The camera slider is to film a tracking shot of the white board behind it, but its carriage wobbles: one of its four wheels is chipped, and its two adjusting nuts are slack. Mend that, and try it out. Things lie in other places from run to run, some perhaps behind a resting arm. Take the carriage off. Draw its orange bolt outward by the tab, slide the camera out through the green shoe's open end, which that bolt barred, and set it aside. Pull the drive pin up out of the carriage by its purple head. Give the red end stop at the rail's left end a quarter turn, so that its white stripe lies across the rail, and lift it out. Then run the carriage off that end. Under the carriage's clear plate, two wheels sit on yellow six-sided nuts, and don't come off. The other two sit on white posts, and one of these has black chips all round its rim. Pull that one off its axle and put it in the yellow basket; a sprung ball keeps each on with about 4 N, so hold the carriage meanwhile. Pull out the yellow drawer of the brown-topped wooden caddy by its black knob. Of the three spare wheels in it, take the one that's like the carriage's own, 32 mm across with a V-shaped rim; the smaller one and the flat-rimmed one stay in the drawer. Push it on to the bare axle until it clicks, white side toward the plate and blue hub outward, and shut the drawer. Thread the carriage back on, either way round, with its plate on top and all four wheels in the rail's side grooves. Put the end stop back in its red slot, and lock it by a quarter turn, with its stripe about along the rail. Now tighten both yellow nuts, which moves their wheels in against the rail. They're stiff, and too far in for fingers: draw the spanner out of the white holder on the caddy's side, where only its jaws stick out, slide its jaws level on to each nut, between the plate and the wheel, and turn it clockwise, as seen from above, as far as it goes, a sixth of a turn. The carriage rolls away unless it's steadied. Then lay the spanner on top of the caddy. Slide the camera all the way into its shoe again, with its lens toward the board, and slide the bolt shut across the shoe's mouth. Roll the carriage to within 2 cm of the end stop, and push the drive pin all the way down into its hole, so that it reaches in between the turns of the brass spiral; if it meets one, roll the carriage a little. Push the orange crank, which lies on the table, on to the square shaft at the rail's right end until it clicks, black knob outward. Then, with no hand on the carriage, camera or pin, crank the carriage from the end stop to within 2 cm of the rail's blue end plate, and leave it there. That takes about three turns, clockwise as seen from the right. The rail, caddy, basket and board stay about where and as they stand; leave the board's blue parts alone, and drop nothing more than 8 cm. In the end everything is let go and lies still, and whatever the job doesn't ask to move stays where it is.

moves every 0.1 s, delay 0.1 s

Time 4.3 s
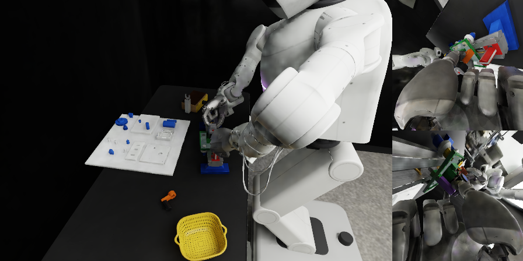C538 R517653452498551414600501498014e581591548 L523653423513583555401513504014e540556336

L500500494500500500519
L500500499500500500519
L500501500500500500514
hold
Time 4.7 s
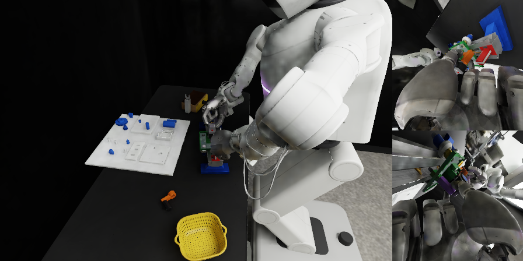C538 R517653452498551414600501498014e581591548 L523653421513583555401513504027e541555334

hold
hold
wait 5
L498496503500500499523
L496491507500499499523
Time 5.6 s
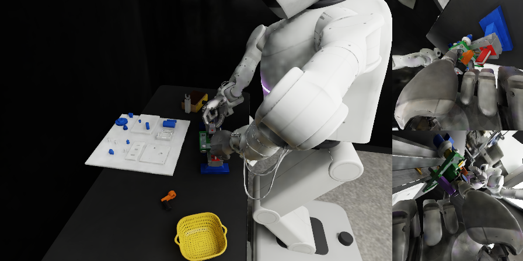C538 R517653452498551414600501498014e581591548 L523653422513583555401513504039e541555335

L493492511500498499533
L491494514500498498525
L488494525500499497516
L485494534501498497508
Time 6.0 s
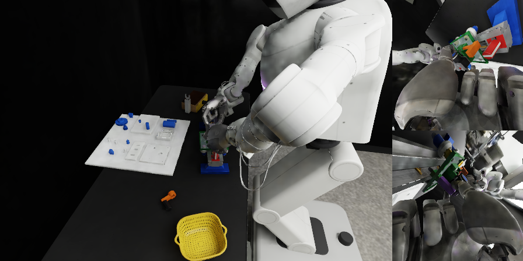C538 R517653452498551414600501498014e581591548 L519650429514582555401516501075e537556338

L490500531501498497500
L495505523501499497500
L498504512500499498460
L500501503500500500460
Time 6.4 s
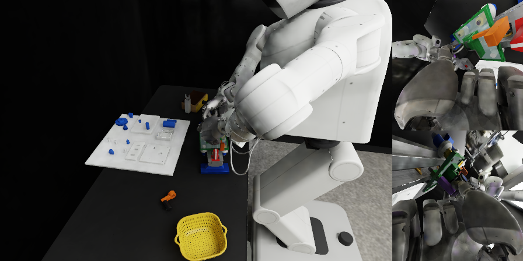C538 R516653452497551414600501498014e581591548 L517650440516580557402520500057e532558344

L499501498499499500460
L497501497499499500460
L497502497499499500460
L498502498499499500460
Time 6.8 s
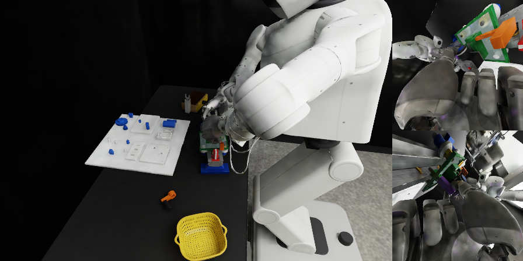C538 R516653452497551414600501498014e581591548 L517650440516580557402520500055e532559345

L498501498
L497501497
L497502497
L498502497
L498501497
L497501497
L497502497
L498502497
L498501498
L497501498
L497502497
L498502497
L498501497
L506500499500499500490
L516499500500500500490
L525499500
L533500500500502499490
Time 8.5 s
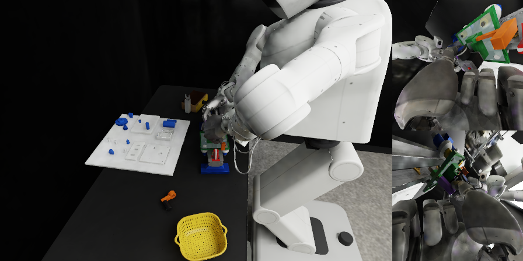C538 R517652452498551414600502499014e581591548 L519649439514581557402518499055e532559345

R497493502 L533500500502506499490
R497486502 L527500499504507500490
R498489508 L511489496504507500490
R498494513 L497478494504507500490
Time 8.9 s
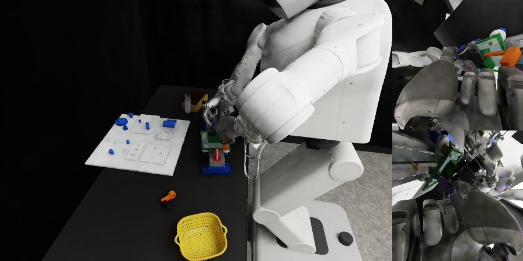C538 R517650453498551414600501499014e582590550 L531648439520578559402519508055e534559342

R498498516 L476470487500506502490
R499499516 L462466480497505503490
R499499516 L451479473497505504490
R498499517 L446495468496505503490
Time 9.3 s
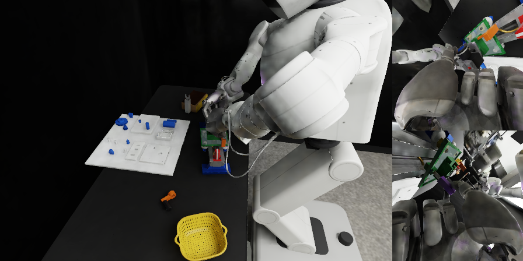C538 R517648459498551414600502499014e584587552 L520637433524579557403517517054e540549335

R498488512 L451513466497504501490
R499477506502500500490 L456525465498503501490
R502483526513500499490 L464537466
R505492549523500498490 L469543469500502499490
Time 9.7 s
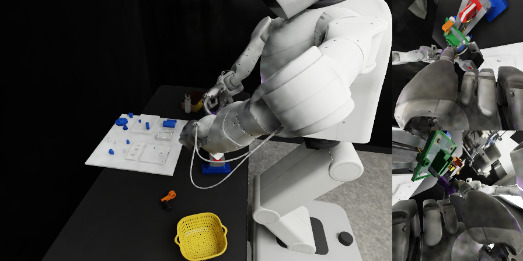C538 R518643464499555417600501499014e589582556 L499644417524582552403515522054e540549335

R506500563525501498490 L477548474
R507507568524502498490 L482550479
R508512567523502498490 L489541487
R508514566522502499490 L496533493501501499490
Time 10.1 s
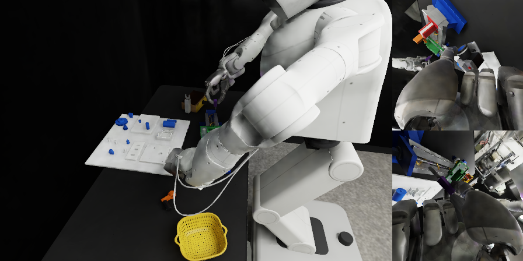C538 R521644490501581442600498499014e602571563 L488664406525582552404515523054e534560343

R508515565521502499490 L498522497
R508517565522503499490 L501515499
R509520564522503499490 L499511500
R509522564521503499490 L500509500
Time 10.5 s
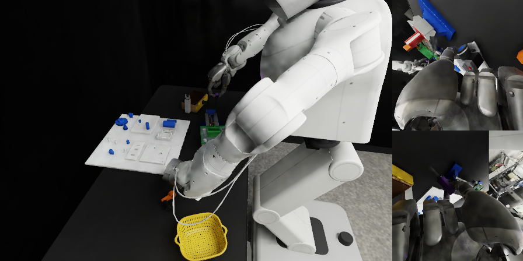C538 R526653522502597476600497495014e612566564 L487673405526581552404516524054e533568347

R508524562522503499490 L500504500501500500524e505508498
R508526561522503499490 L500501500500500500524e505505496
R508530557521503500490 L502502498499500500518
R508533552521502500490
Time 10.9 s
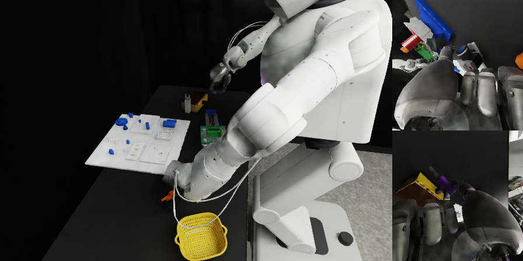C538 R530665549503600509599498490014e613567564 L487674405526581553404515524071e534570347

R506530538518502500490
R503527526514502500490
R501521515509501500490
R500515507506500500490
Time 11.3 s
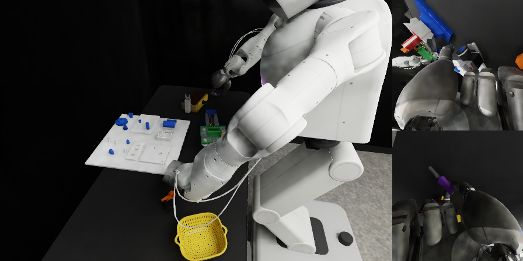C538 R532676561504595530599499488014e609569563 L487674405526581553404515524071e534570347

R499511503504500501490
R499509502503501501490 Le504504496
R500505501502501500518 Le504504497
R500501500500500500518 L501501499
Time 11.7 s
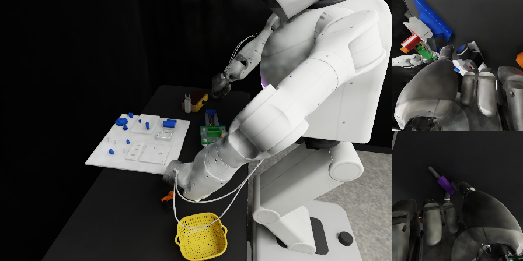C538 R532681562504593535599500487014e605571563 L487674405526581552404515524071e534571347

R499499501500500500511
hold
hold
hold
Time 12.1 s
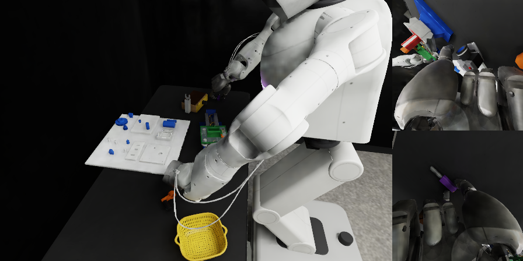C538 R532681562504593535599500488026e605572563 L487674405526581553404515524072e535571347

hold
hold
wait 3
R500488499498497500500 L498487500
R500476498496494500500 L496474500
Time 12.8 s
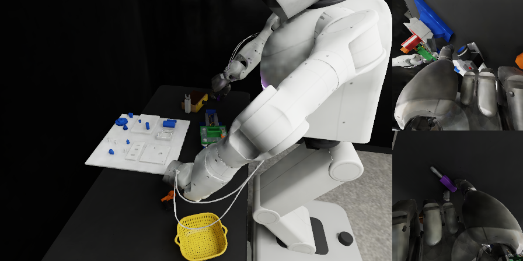C538 R532679562504594534599500490026e607570563 L487672405526581552404516524072e535567345

R497473488492483499500 L504464504493503497500
R495474477488472498500 L514459508486507494500
R493478471489468497508 L528459516479511498489
R491483468492467496508 L543464522473515502489
